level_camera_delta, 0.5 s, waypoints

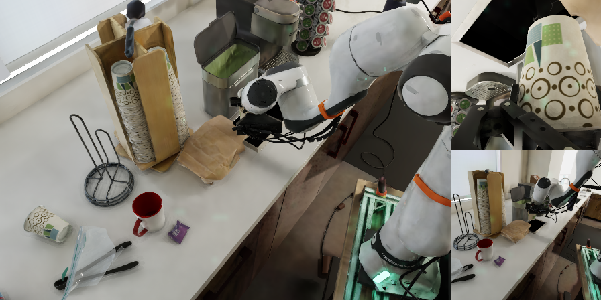R 84 830 854, -2 74 67, -100 1 -4, 79. Camera 1026, 0 79 62, 100 0 0

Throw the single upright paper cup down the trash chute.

R519533554497491501499
